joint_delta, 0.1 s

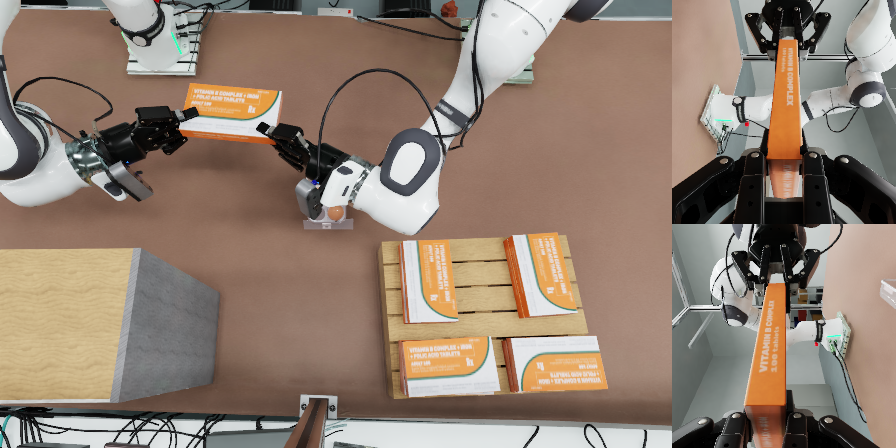R joints 9 19 -10 -115 72 69 -48, 436 -250 356, -45 89 0, -1 0 -100, 26. L joints -24 44 -13 -78 -83 98 31, 464 -108 354, -51 -86 -2, -1 -2 100, 25. Camera 876 35 1040, -32 0 -95, -2 100 0

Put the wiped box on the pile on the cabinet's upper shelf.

R502487500485499511496474 L499499501500500500501475
